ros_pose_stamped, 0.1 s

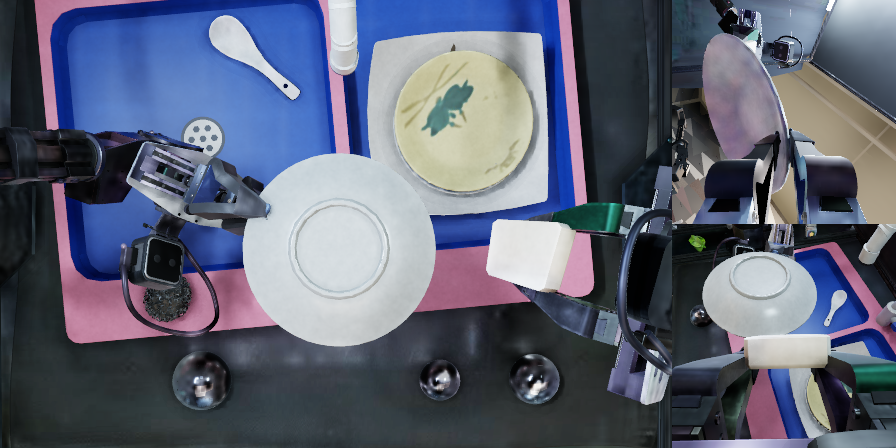R -29 -149 359, 19 74 -65, 97 -24 2, 35. L 3 57 275, -30 -64 71, 31 64 71, 5. Camera -2 0 859, -1 -1 -100, 0 -100 1
right_pose: {position: {x: -0.0285, y: -0.1490, z: 0.3589}, orientation: {x: -0.711, y: -0.563, z: -0.335, w: 0.255}}
right_gripper: {position: 0.0350}
left_pose: {position: {x: 0.0031, y: 0.0569, z: 0.2754}, orientation: {x: 0.374, y: -0.083, z: -0.205, w: 0.901}}
left_gripper: {position: 0.0046}

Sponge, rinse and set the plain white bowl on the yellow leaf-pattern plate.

right_pose: {position: {x: -0.0283, y: -0.1563, z: 0.3610}, orientation: {x: -0.713, y: -0.561, z: -0.334, w: 0.257}}
right_gripper: {position: 0.0000}
left_pose: {position: {x: 0.0029, y: 0.0597, z: 0.2809}, orientation: {x: 0.368, y: -0.085, z: -0.209, w: 0.902}}
left_gripper: {position: 0.0000}
